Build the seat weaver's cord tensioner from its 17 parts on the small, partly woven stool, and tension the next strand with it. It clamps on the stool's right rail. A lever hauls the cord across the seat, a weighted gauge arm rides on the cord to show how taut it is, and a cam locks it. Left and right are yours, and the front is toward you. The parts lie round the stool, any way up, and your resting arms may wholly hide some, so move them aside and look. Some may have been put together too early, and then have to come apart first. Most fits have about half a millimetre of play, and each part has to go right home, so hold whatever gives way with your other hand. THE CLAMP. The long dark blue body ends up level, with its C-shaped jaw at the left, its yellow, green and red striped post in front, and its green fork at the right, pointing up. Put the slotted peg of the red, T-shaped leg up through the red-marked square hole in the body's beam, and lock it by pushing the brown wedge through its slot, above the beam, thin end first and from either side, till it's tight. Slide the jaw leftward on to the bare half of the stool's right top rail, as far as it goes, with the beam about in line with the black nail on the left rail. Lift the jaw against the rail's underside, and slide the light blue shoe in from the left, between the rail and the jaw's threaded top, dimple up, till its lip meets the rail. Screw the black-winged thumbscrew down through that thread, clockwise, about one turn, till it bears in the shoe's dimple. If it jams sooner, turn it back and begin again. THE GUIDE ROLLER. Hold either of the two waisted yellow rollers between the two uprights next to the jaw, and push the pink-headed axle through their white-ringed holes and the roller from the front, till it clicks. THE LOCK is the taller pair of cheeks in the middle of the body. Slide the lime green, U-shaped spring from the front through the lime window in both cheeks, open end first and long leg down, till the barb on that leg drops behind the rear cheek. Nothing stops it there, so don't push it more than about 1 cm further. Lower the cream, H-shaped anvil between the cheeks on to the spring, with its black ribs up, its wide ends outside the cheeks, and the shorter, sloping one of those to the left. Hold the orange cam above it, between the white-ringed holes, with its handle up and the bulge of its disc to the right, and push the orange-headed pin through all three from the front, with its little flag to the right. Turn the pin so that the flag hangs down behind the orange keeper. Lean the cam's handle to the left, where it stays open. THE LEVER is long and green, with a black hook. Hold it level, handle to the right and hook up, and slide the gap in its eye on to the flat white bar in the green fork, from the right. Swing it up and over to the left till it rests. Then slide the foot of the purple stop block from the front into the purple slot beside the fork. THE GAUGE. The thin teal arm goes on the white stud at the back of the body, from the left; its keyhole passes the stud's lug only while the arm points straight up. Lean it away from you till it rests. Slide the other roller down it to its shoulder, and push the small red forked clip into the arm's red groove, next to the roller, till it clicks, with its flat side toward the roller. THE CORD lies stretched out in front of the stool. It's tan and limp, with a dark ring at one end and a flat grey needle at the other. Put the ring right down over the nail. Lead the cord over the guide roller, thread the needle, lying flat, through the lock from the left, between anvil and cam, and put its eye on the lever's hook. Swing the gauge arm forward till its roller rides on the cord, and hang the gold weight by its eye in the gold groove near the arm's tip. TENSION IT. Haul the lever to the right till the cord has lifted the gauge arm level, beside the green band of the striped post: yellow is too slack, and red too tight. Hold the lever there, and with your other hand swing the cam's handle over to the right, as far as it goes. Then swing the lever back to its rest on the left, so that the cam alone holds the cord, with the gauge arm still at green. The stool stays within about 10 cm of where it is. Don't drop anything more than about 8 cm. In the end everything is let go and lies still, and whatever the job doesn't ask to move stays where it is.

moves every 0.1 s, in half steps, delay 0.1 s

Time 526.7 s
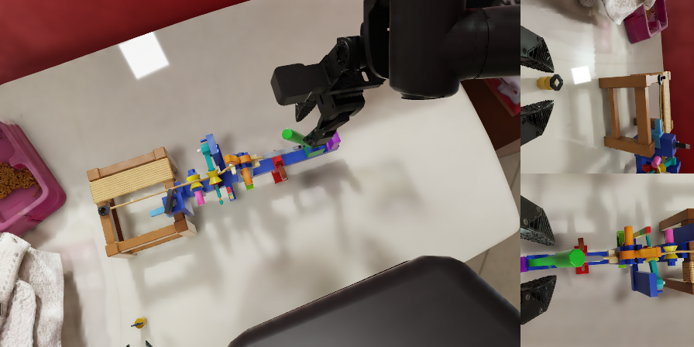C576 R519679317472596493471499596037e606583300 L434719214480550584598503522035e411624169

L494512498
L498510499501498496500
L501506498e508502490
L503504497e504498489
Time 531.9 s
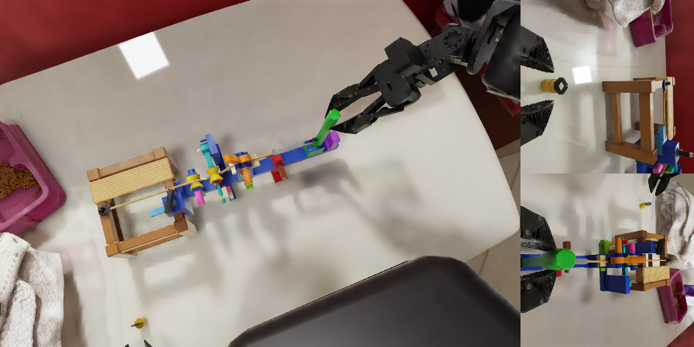C576 R532682322429566475466499594022e626592285 L432722214479550584597501524035e415627168

L500546522
L500546523
L497534525
L499524525
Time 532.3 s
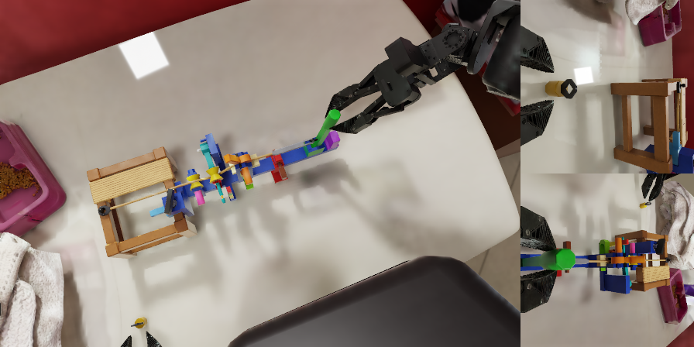C576 R532682322429566475466499594022e626592285 L431730217479551584597500524035e419632169

L499516525
L501514526
L502508518e503502497
L503502508e503498493
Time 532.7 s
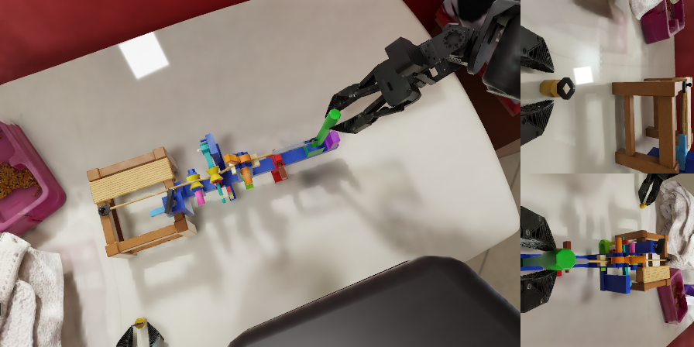C576 R532682322429566475466499594022e626592285 L431734222480550584597500523035e420634171

L501500498500500500464
L501500498500502500464
L500500500500502500473
L500500500500500500479
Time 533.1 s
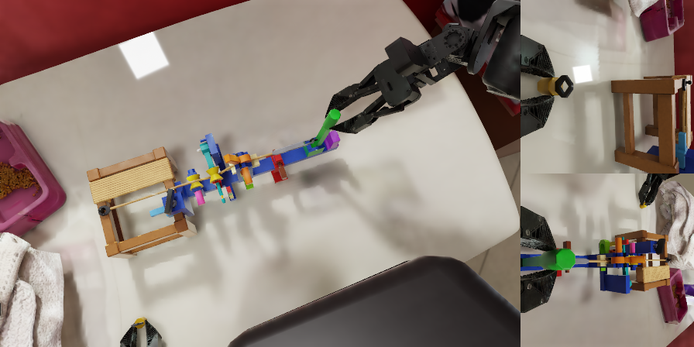C576 R532682322429566475466499594022e626592285 L431734222480550584597500523022e420633170

L500500500500500500479
L502500501500500500479
L502482501
L500462500
L494452504
L496450505
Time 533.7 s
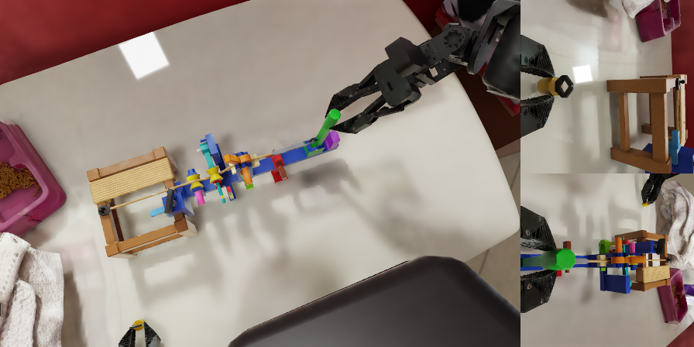C576 R532682322429566475466499594022e626592285 L431729221480550584597500523022e417630170

L498470506
L499490504
hold
hold
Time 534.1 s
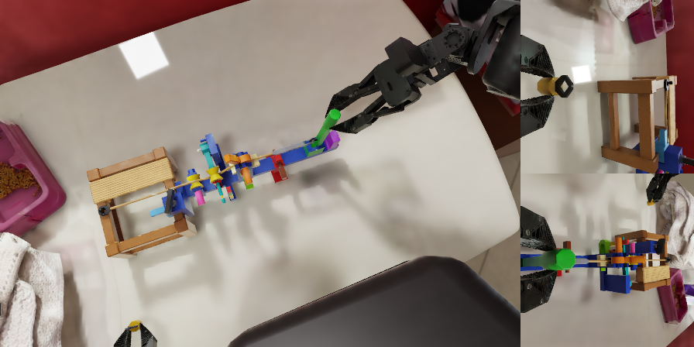C576 R532682322429566475466499594022e626592285 L431724222480550584597500523022e411624170

hold
L516466519
L532434534498502499490
L540442547
L546464552499502497490
L551478550
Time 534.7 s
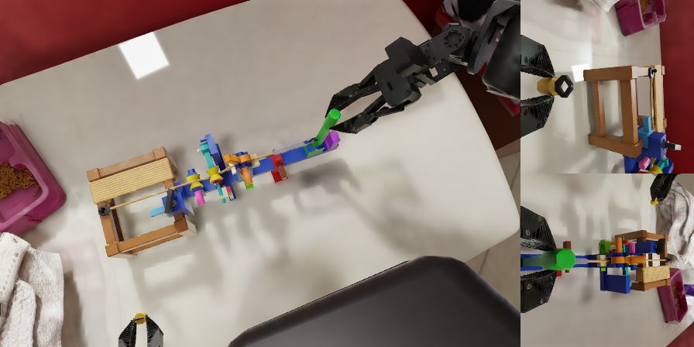C576 R532682322429566475466499594022e626592285 L438716228481552583598501522022e407619171

L547482550499500497490
L551488552497502497490
L552488554
L552488554499502497490
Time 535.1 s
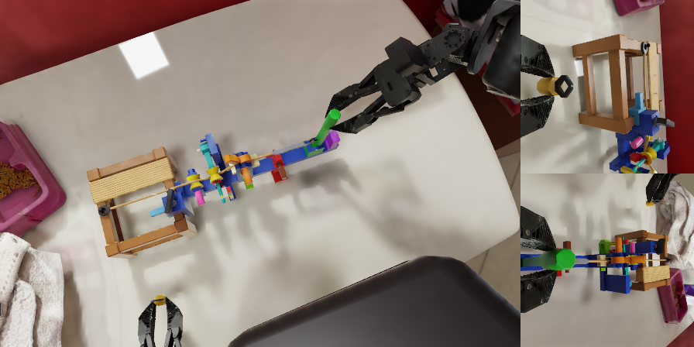C576 R532682322429566475466499594022e626592285 L449713238483554582598500520022e406620174

L554490555
L552488554
L553490552499502497490
L554492553
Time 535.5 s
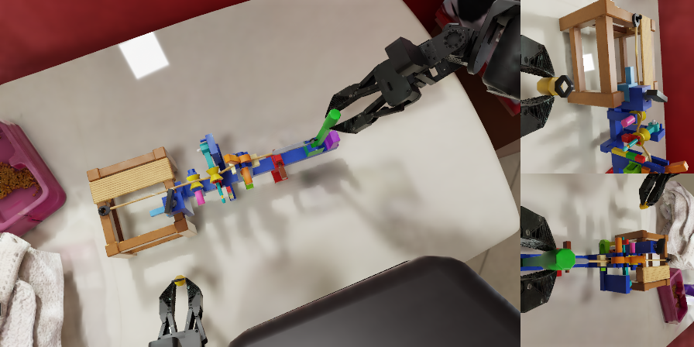C576 R532682322429566475466499594022e626592285 L458712247484556582598500519022e407623178

L552490554499502497490
L553494557
L550494558499502497490
L551492556
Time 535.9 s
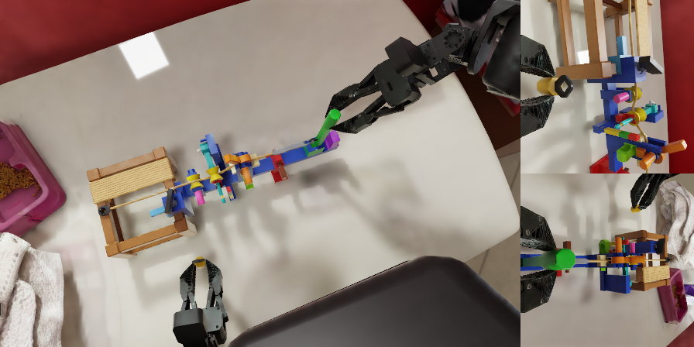C576 R532682322429566475466499594022e626592285 L470712258486558580598499518022e411629184

L546494559500502500490
L547498561498502499490
L543496562
L525494540
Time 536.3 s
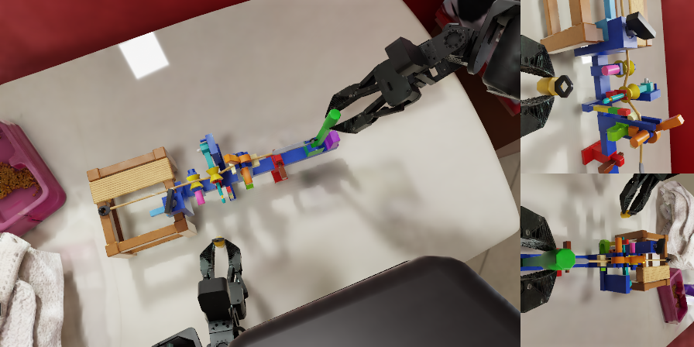C576 R532682322429566475466499594022e626592285 L478711267487559579599499517022e415634190

L509502533
L502510533
L505508538500500500490
L503506531
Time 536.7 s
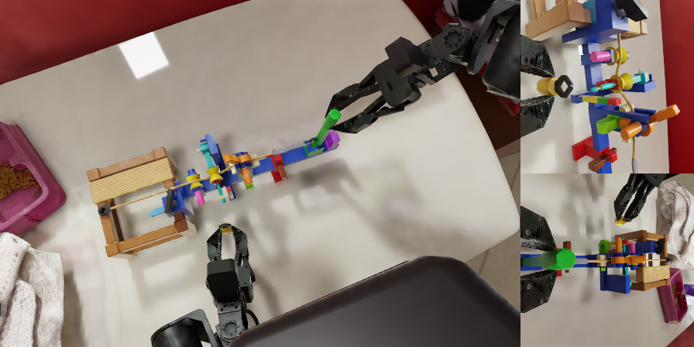C576 R532682322429566475466499594022e626592285 L480713275487560579599499517022e417637195

L503504527
L503504520
L504504519
L502504516
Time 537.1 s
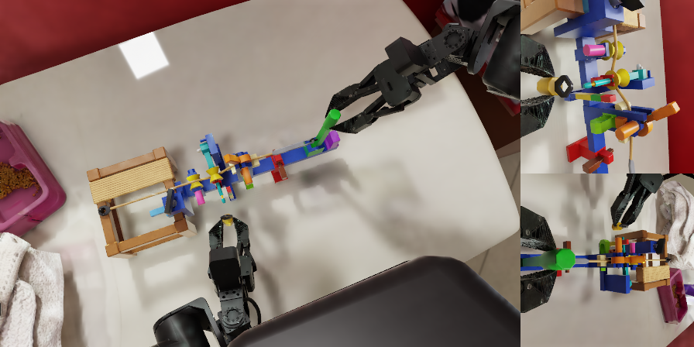C576 R532682322429566475466499594022e626592285 L481714279487560579599499517022e418637197

L501502513501502498490
L499500513
L492498514
L494498510
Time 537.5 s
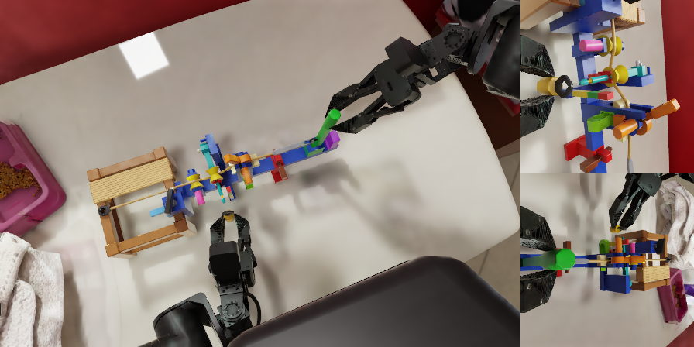C576 R532682322429566475466499594022e626592285 L481714281489560579599498516022e419638198

L496500505
hold
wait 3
L496500511
L494500521
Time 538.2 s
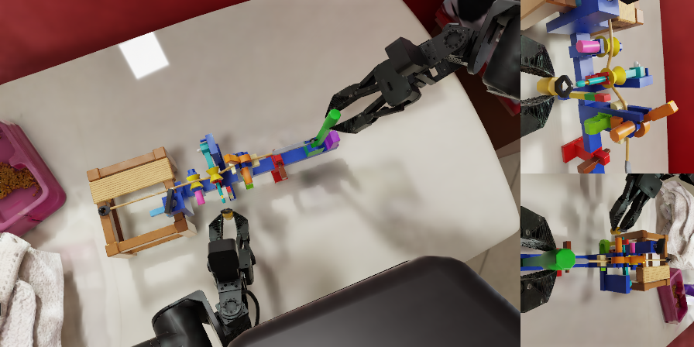C576 R532682322429566475466499594022e626592285 L480714282489560579599498516022e418637198

L495498518
L499496515
L497498514
L495498518
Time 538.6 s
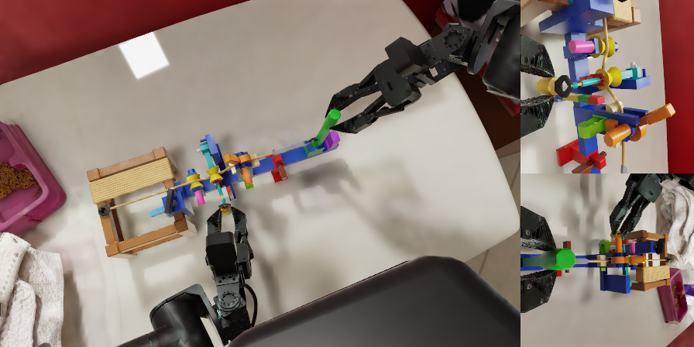C576 R532682322429566475466499594022e626592285 L479714285488560579599498516022e418637200

L496498516
L496498516
L496496516
L496496511
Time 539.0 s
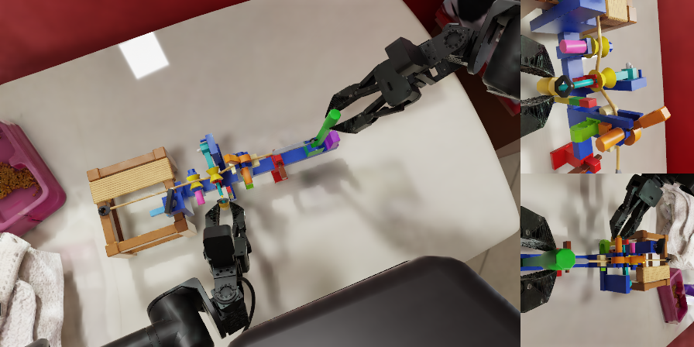C576 R532682322429566475466499594022e626592285 L478714288488560579599498516022e418637201

L500498506
hold
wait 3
L502504501
L500510500
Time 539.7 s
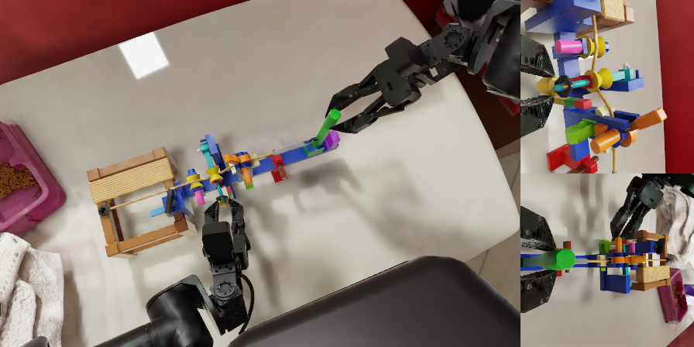C576 R532682322429566475466499594022e626592285 L478714289488560579599498516022e418637201

L500512500
L500512500
L500508500
hold
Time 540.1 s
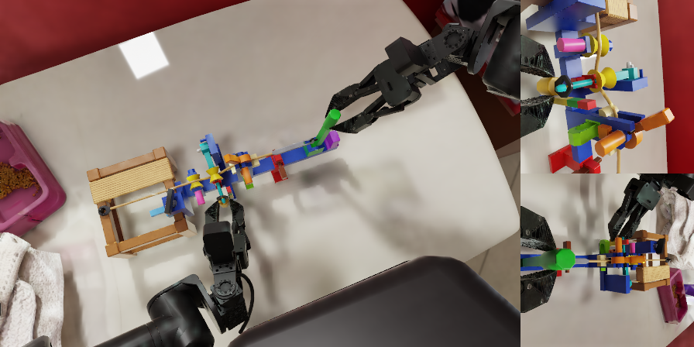C576 R532682322429566475466499594022e626592285 L478716289488560579599498516022e419637201

hold
hold
hold
L501500498500498500514
L501500498498498499509
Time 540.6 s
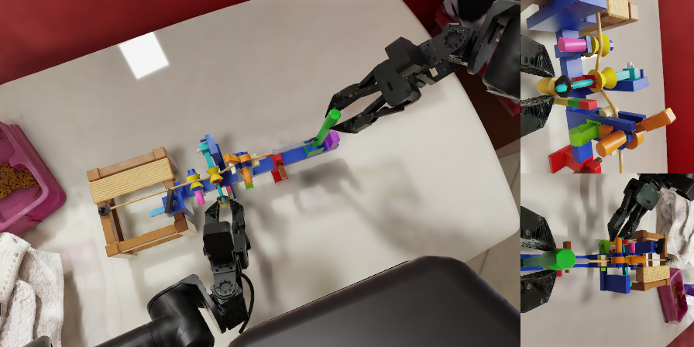C576 R532682322429566475466499594022e626592285 L478716289488560579599498516022e419637201

L501498496498500499507
L500498494
L499492487
L502488479
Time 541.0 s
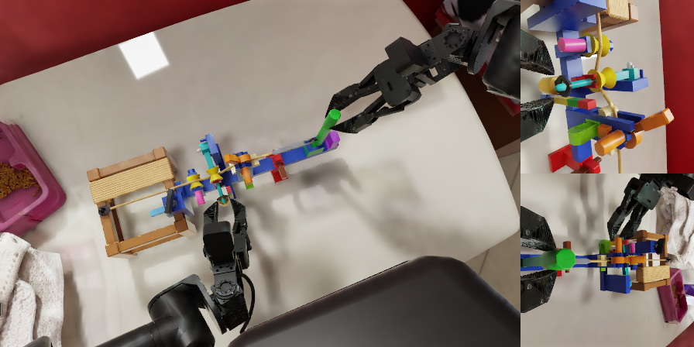C576 R532682322429566475466499594022e626592285 L478715288488560579599498516029e418637201

L506474457
L509464437
L509478454
L505496481
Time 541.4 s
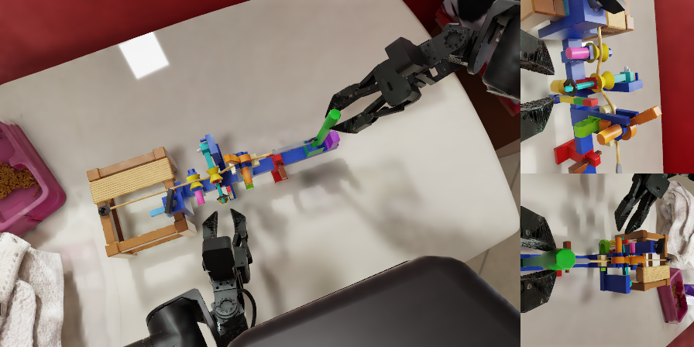C576 R532682322429566475466499594022e626592285 L479709280488560579599498516029e416635198

L498502495
L498504495
L498504495
L500502496
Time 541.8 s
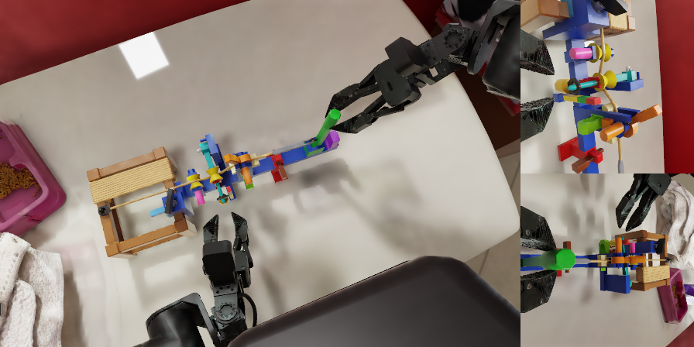C576 R532682322429566475466499594022e626592285 L479709280488560579599498516029e415635197

L500502496
hold
hold
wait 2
L501470498500514500470
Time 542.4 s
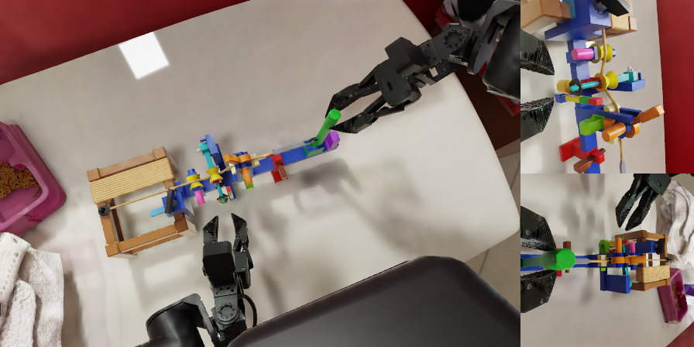C576 R532682322429566475466499594022e626592285 L479709280488560579599498516029e414633197

L501440496500526500470
L494446504504520501479
L494460515504524501500
L495466518499534502500
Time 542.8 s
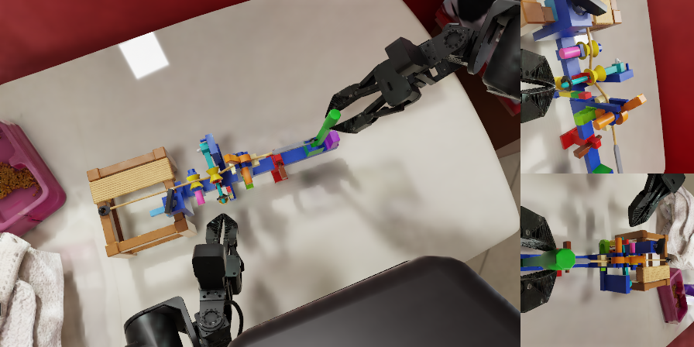C576 R532682322429566475466499594022e626592285 L480701279500560580600498501000e407626196

L482462530501538503500
L483462534504538501500
L479468533503536503500
L480468535503538503500
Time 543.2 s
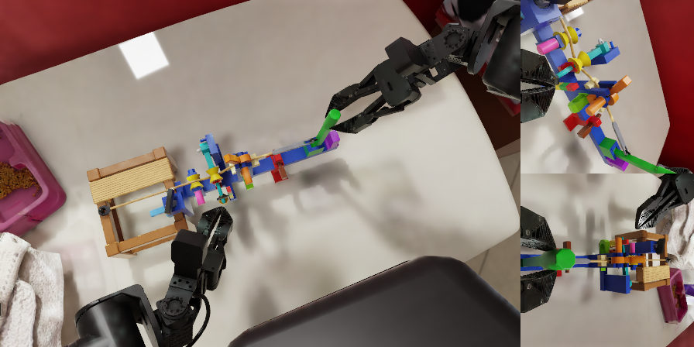C576 R532682322429566475466499594022e626592285 L479696282522561576596498473000e399614195

R504502501499500502490 L479468539503538503500
R506502502499500504490 L476470540505536504500
R507502503496502505490 L478470541505536504500
R509502504496502505490 L479474539503536503500
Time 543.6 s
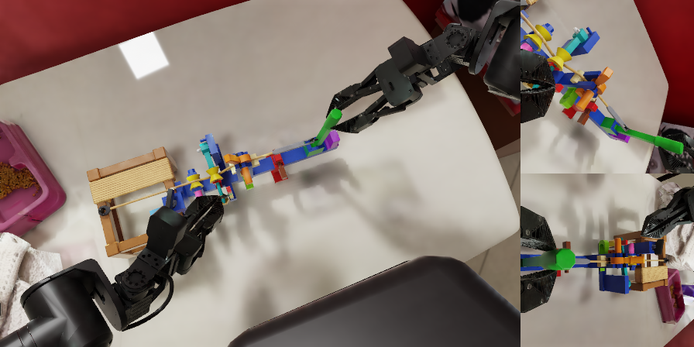C576 R533682322427564475466499594022e626592285 L477691287543561567585498447000e395605195

R509504504497500507490 L477472543503538503500
R507504503497500507490 L478474541503538503500
R506504502 L479476543503536503500
L486478542504536501500
